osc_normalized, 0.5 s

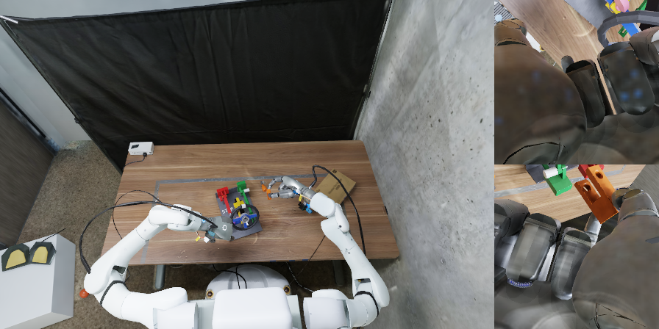R 500 -103 304, -8 79 -61, -97 9 24, 19, tips -39 -150 230, -38 -178 232, -13 -144 130, 6 -146 130, 25 -150 123. L 327 114 238, 22 18 -96, 19 -97 -14, 50, tips -40 134 237, -40 193 237, -12 143 138, 9 144 134, 28 149 125. Camera -86 2 1391, 56 -1 -83, -4 -100 -2

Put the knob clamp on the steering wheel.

[-0.052, 0.385, 0.054, 0.189, 0.256, 0.214, 1.00, 0.000, 0.000, 0.000, 0.000, 0.000, 0.000, 0.000, 0.000, 0.000, 0.000, 0.000, 0.000, 0.000, 0.000, 0.000, 0.000, 0.000, 0.000, 0.000, 0.000, 0.000, -0.06, 0.000, 0.000, 0.000, 0.000, 0.000, 0.000, 0.000, 0.000, 0.000, 0.000, 0.000, 0.000, 0.000, 0.000, 0.000]
